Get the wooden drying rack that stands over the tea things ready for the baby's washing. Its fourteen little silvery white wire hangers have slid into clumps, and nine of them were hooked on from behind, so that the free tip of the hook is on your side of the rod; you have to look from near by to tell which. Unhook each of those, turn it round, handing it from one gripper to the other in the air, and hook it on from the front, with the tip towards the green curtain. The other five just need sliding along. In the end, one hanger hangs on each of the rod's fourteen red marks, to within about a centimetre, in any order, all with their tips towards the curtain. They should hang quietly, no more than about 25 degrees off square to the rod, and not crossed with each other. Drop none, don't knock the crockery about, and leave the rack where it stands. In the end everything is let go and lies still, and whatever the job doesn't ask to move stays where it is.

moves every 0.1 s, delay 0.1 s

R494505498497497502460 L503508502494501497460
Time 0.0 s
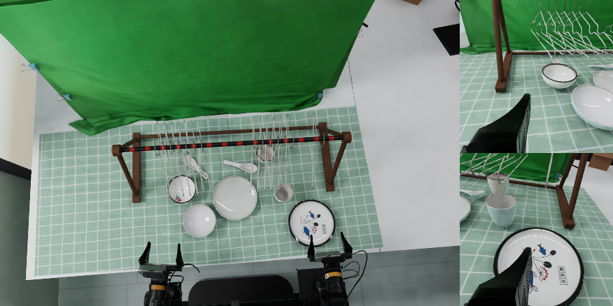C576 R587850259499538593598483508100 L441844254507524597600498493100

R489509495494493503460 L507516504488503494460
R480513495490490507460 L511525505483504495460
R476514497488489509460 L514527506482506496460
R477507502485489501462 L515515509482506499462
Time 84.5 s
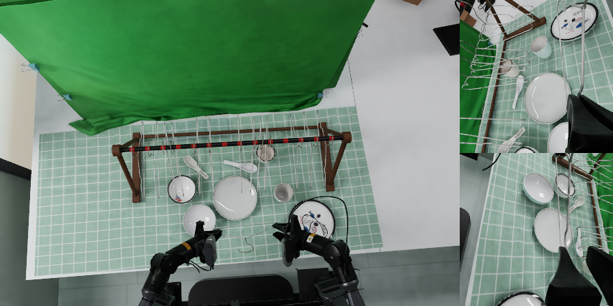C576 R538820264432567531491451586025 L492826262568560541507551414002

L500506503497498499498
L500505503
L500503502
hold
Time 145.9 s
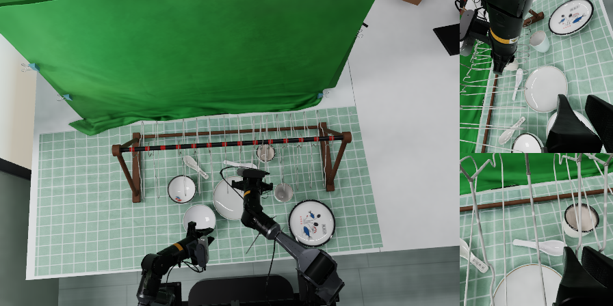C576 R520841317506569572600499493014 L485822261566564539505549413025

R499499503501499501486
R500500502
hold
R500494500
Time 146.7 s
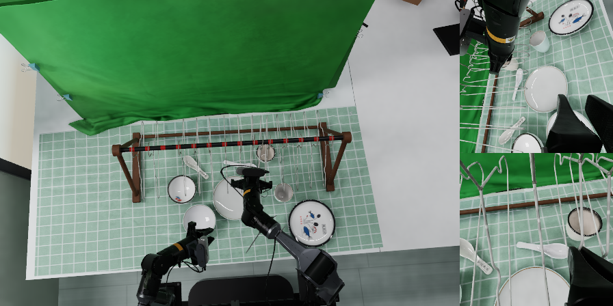C576 R519839318503568573600501495002 L485822261566564539505549413025

R503495498
R503495498
R503495498
R502495499
R501496499
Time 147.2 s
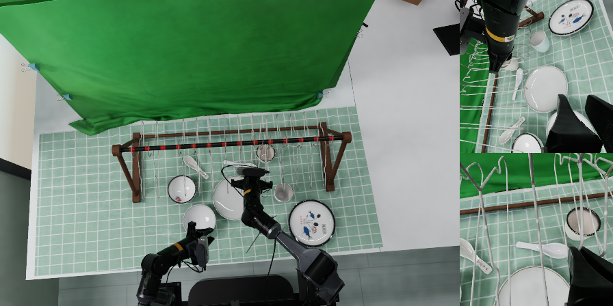C576 R520838318504568573600500494002 L485822261566564539505549413025

R500498500
R500499500
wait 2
R500496503498500499498
R500491506497501499498
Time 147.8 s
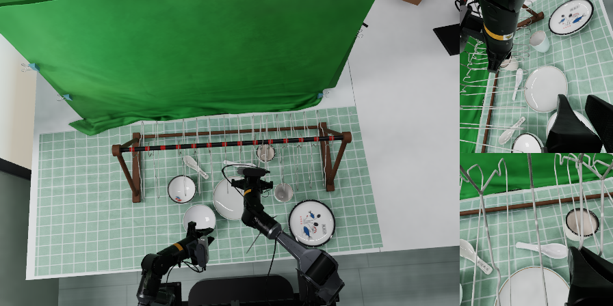C576 R520837318504568573600501494002 L485822261566564539505549413025

R500490511495500497498
R501494514493500495498
R501506514492500492498
R502515513492500491498
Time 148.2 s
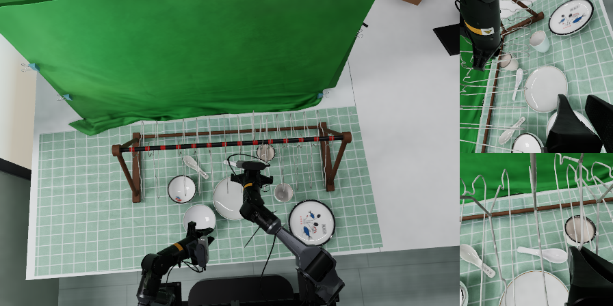C576 R520832322506571570600498493002 L485822261566564539505549413025

R501524508494500490498
R500528503497500490498
R499528497499500491498
R500527493501500491498
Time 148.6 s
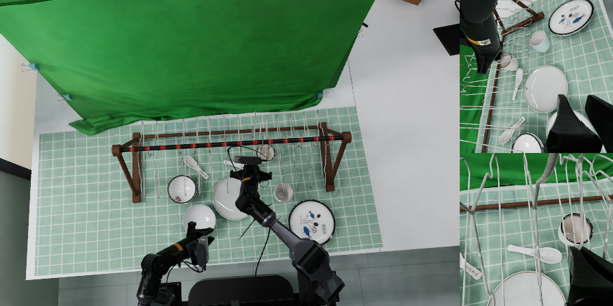C576 R521838324514574566599488493002 L485822261566564539505549413025

R499526487502500493498
R499525485503500494498
R498520482504499496498
R496513481505499498498
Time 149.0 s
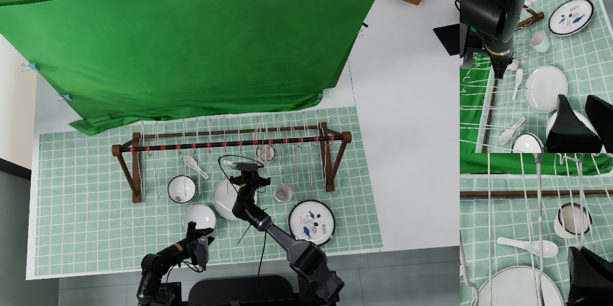C576 R522846319520571567598479492002 L485822261566564539505549413025

R495505479505498501498
R494501478505498504498
R494496477505498506498
R494494477504499508498
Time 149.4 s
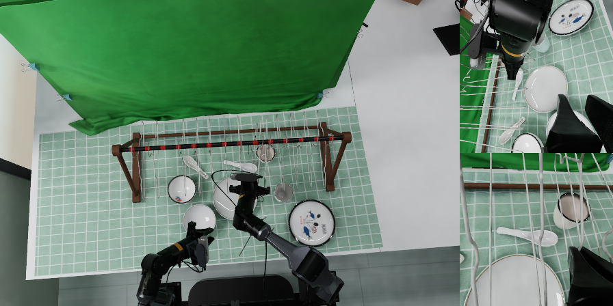C576 R521846312518568571598482492002 L485822261566564539505549413025

R494489475503498509498
R494486472503498510498
R494477462503496513498
R495470452504495515498
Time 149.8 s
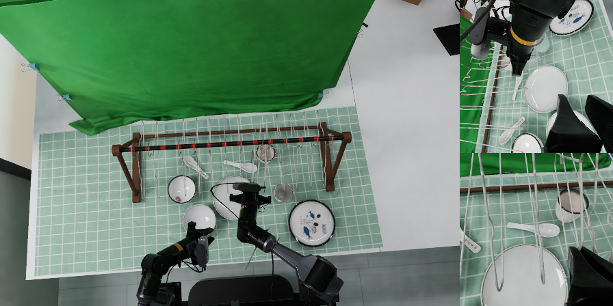C576 R520841304512568573599491492002 L485822261566564539505549413025

R502461442504490512498
R510457437504487508498
R524462440504481494498
R537469445504477481498
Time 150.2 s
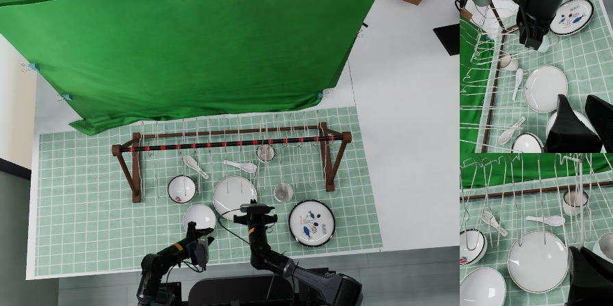C576 R521824283491563577600505507002 L485822261566564539505549413025

R540481456504469473498
R537488465503462472498
R526497474501457477498
R516503479499453481498
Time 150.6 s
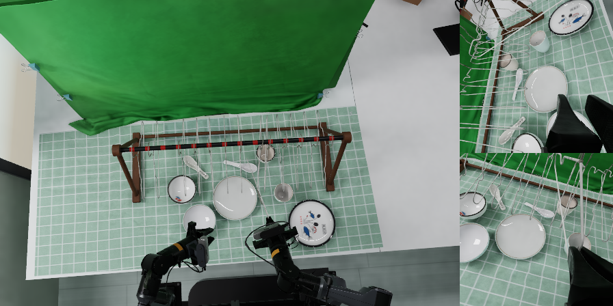C576 R535816270480565574588479542002 L485822261566564539505549413025

R504508485499455486498
R496510487501456489498
R491512491504460492498
R488512493506462494498
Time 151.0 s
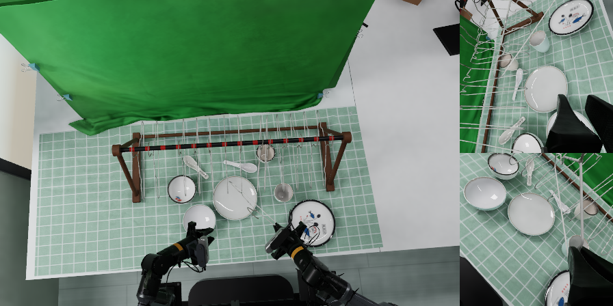C576 R539818266461571559560470575002 L485822261566564539505549413025

R485512496508464496498
R484511498510465498498
R481511500512466500498
R480512502513467501498
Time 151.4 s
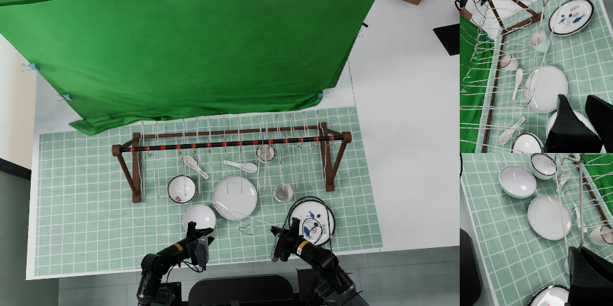C576 R536822264441568543518460590002 L485822261566564539505549413025

R482511504511474501498
R486510505508481502498
R491510503503490501498
R495508501500496501498
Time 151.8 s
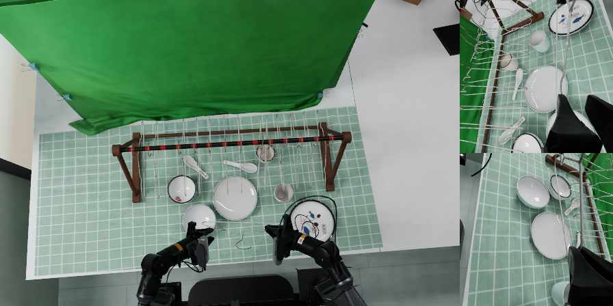C576 R531824265431563535497449586002 L485822261566564539505549413025

R498508500
R499508501496501501498
R499507501496501500498
R499507501496501500498
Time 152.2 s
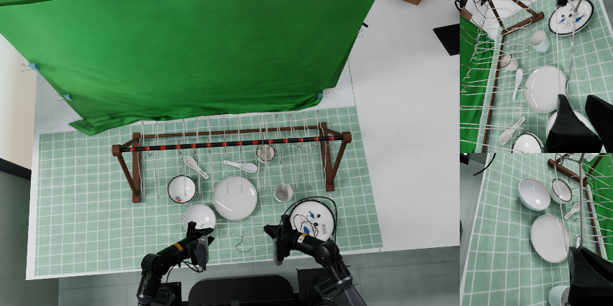C576 R531824266430562534495448585002 L485822261566564539505549413025

R499506501497501500498
R499504500
R499502500
hold
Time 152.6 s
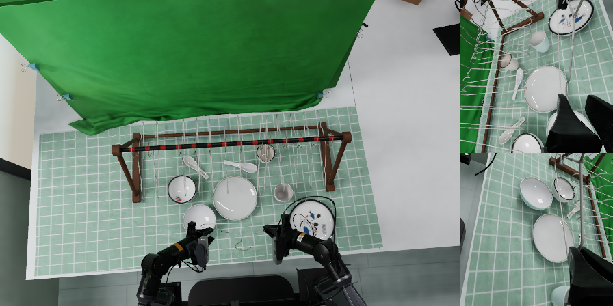C576 R531825266430564533495450586002 L485822261566564539505549413025

hold
hold
hold
L507508505
L515516510
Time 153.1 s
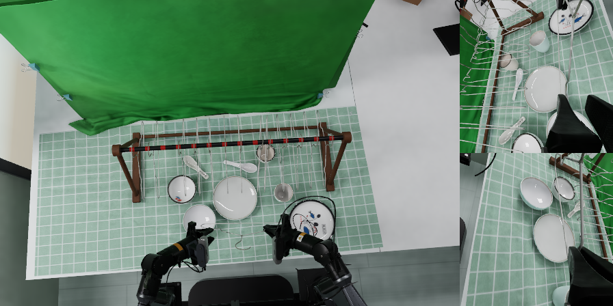C576 R531826266430564533495450587002 L486822261566564539505549413025

L519520512
L518522512
L513517508
L508510505
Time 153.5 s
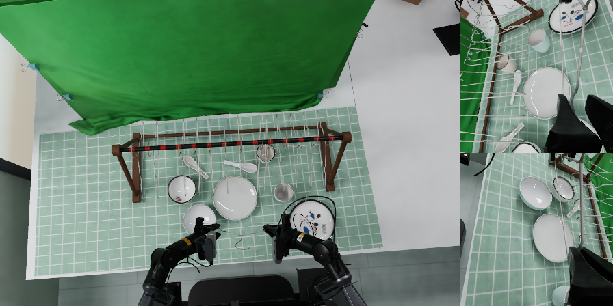C576 R531825266430563533496450586002 L491828265566565539504548413025

L504505501
L502503500
L501503498
L501503498
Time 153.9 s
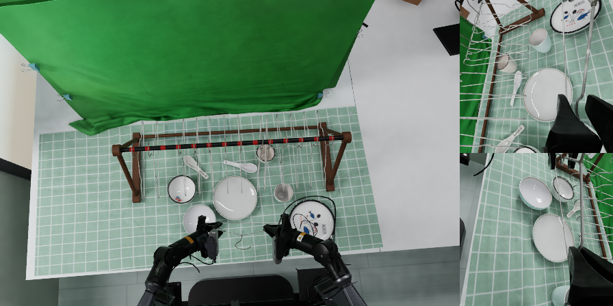C576 R531825266430563533496450586002 L492829266566564540505549413025

L501503498500501499474
L501503498500501499474
L501502499500500499488
hold
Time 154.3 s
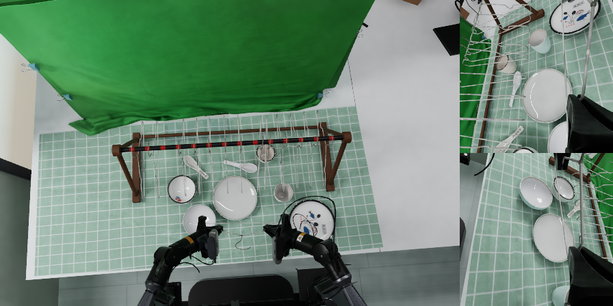C576 R531826266430564533495450587002 L493830266566564539505548413002

hold
hold
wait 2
R500499500500500501524
R501499500500500501524
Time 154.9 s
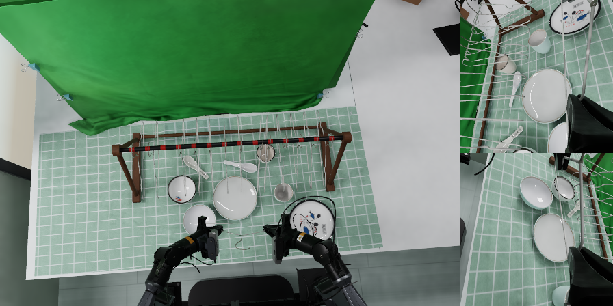C576 R531826266430564533495450587006 L493830266566564539505548413002

R501499500500500500516
hold
R506497497
R510493495
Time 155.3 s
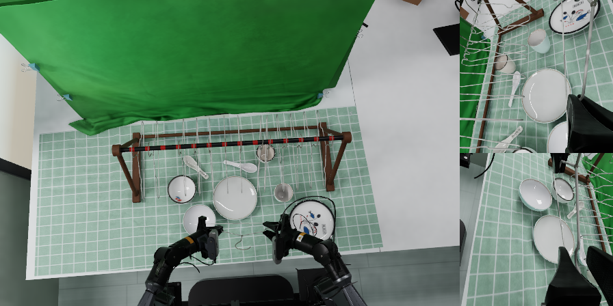C576 R530825266430563533497451587025 L493830266566564539505548412002

R518485491
R524478487
R522480486 L493498500499497501498
R517485487 L486497499498493501498
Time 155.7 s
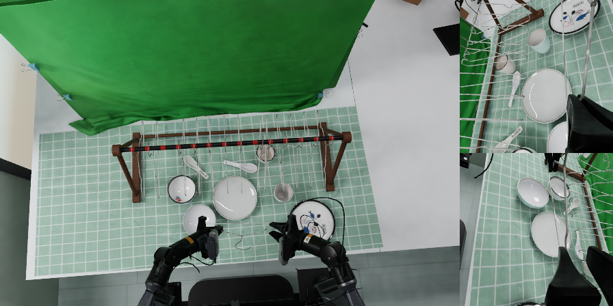C576 R536821264430563534498451587025 L493830266566564539505548412002

R509492491 L468493498495483502498
R504495495 L452491496493475503498
R499500501496503499489 L434490494491464503498
R497502506492508498489 L424488492490456503498
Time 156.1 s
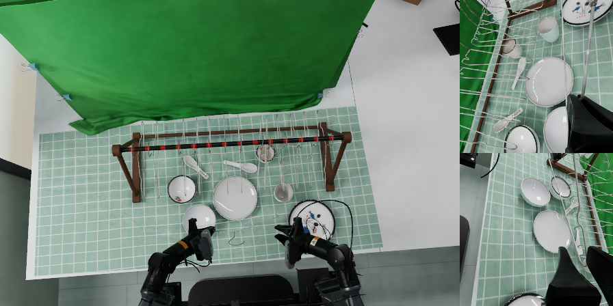C576 R539818262430563533497451587023 L483827265557566548522545413002

R493509518485519497495 L420486494492452502498
R491514529480529496500 L420485497494450502498
R490518538478538497500 L424484502498450502498
R489518542480542497500 L428484505500451502498
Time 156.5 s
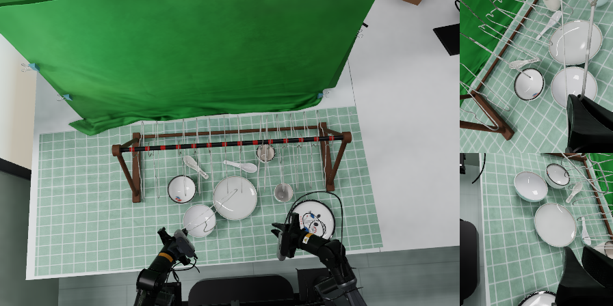C576 R536822269442573536519470593015 L456822264522573565566538435002

R489518545484544499500 L439487510501457502498
R488515546488546500500 L450490513501463501498
R489514548492548503500 L466497522500470498498
R489513549495549504500 L478505531498475496498
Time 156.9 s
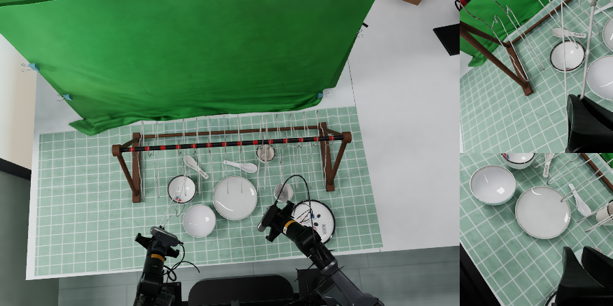C576 R531829282465582545563485576015 L440819268493572569587538469002

R490511551500550507500 L491514549497479490498
R491509552504551509500 L499518564499480485498
R494508550509550510500 L506520574501482482498
R497506548512548511500 L510520576503484480498
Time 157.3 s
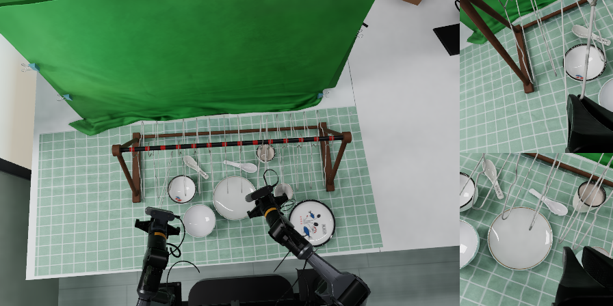C576 R527834298488579560595492530015 L440828286488578561596525487002

R500502537512537509500 L509517565504487483498
R501499528511526506500 L506514555504489485498
R503497515507514502500 L503510541504492489498
R503496508504507500500 L501508533504493491498
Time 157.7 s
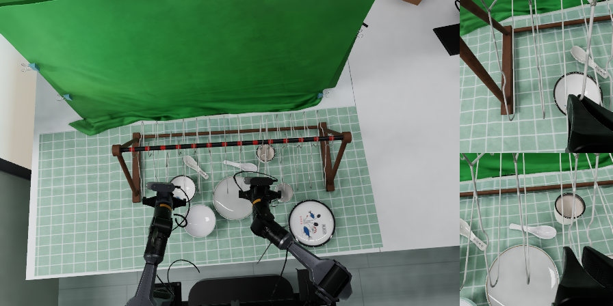C576 R525836308503572569600500495015 L444835304494580560600508499002

R503496503502502499500 L501507526504495493498
R503496502 L500508523504495494498
R503497501 L499508519504496495498
R503497502 L498507517504496496498
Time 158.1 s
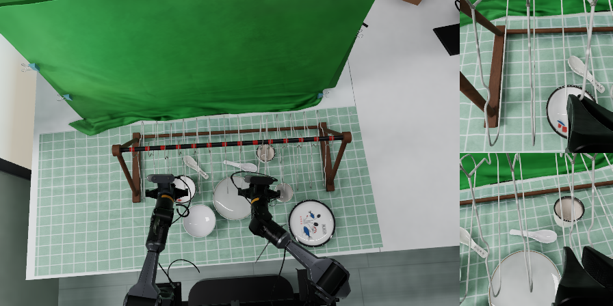C576 R525835309504571570600501494015 L445839310497579561600502503002

R503497501 L497503512503497498498
R502498501 L496500507502498499498
L496498504
L496497503
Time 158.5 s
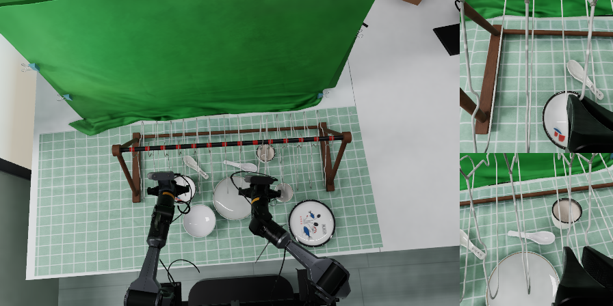C576 R526835309505571570600499493015 L446842312498578562600499505002

L495497504
L495497504
L496497503
L498497502
L499497502
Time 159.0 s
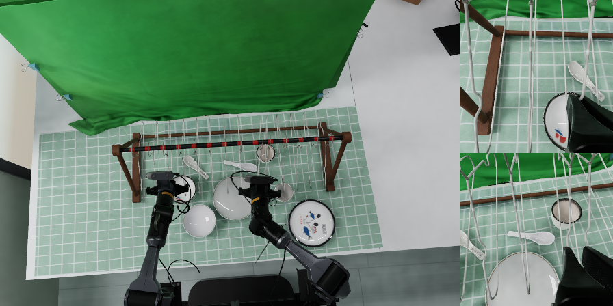C576 R526835309505571571600499493015 L445841313498578563600498506002

L499498501
hold
hold
hold
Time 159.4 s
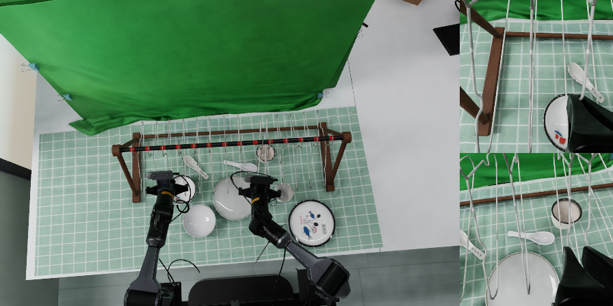C576 R526835309505571571600499493015 L445841313497577563600499506002

hold
R500508508 L499504500
R501516516 L499508500
R500521521 L500508500
R500522523 L500508498
R499516517 L500507497
R499510511 L500505497
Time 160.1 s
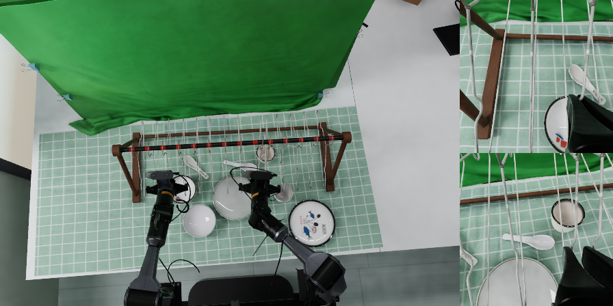C576 R527842315507571570600497493015 L445841314497577564600498506002

R498504506 L500505497499500500514
R498502504 L500505497499500500513
R499502503 L501497492499500500509
R499502503 L501490487
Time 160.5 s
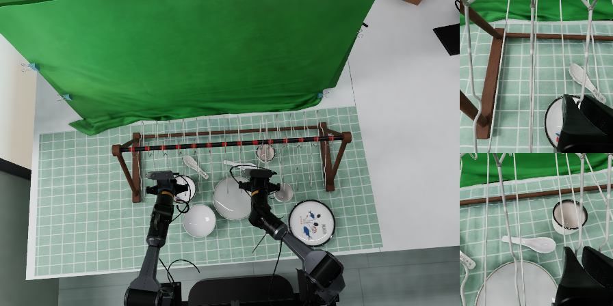C576 R527842316506571570600498494015 L445842314497577564600498506014

R499503503501500501485 L501473481503504506500
R499502502501500501485 L500460476507509513500
R499502501 L507452464513512516500
L513449454518513516500
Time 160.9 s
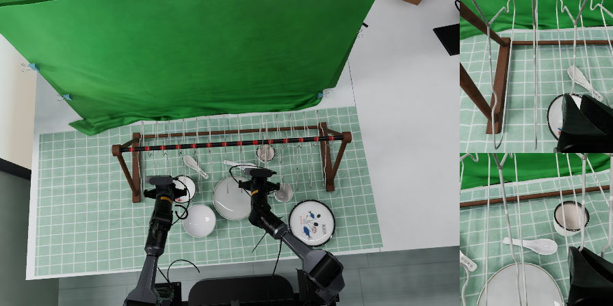C576 R526842317505570571600499494002 L445832309495572569600505502014

R499499499 L525455441521512506500
R498497499 L533461434523511497500
R494495499500496499498 L536470439521511489500
R490494498500492499498 L534476446519512485500
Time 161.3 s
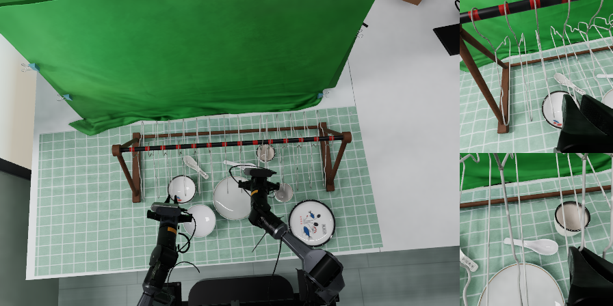C576 R526842317505570571600499494002 L455816287505550586599511488014

R489495498500490499498 L525484462513509487500
R488495498500489501498 L518489473509508489500
R492495498500493501498 L509494486504504494500
R496495498500496501498 L503498493502501498500
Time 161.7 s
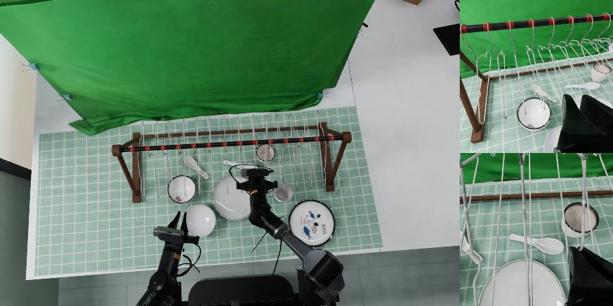C576 R523842317498570571600498504002 L462811277519537591598500480014

R499496498 L501500497
R499496498 L499501498
R499495498 L497501499
R500495498 L496502498
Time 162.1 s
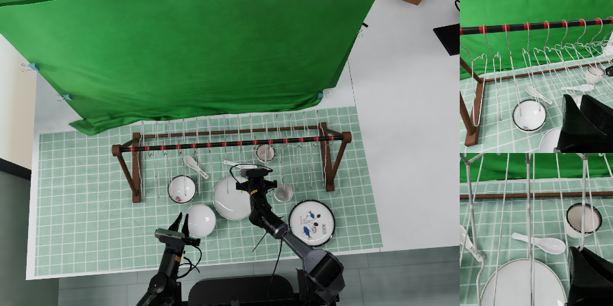C576 R523842317498571571600498505002 L463811277520536591598499478014

R500496498 L497501499
R500498498 L498501499
hold
hold
